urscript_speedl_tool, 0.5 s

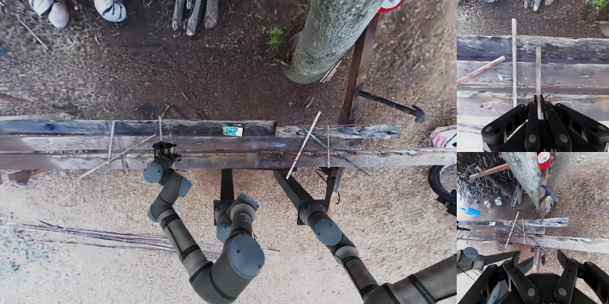R 828 747 -326, -38 87 31, 93 36 12, 88. L -288 1092 -249, -1 100 1, 100 1 3, 10. Camera 1147, 1 98 -21, 100 -1 0

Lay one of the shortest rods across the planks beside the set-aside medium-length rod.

speedl(in_tool([0.000, 0.000, 0.000, 0.00, 0.00, 0.00]), a=5) # right
rq_move(0) # right
speedl(in_tool([0.000, -0.004, -0.001, 0.01, -0.01, 0.00]), a=5) # left
rq_move(255) # left
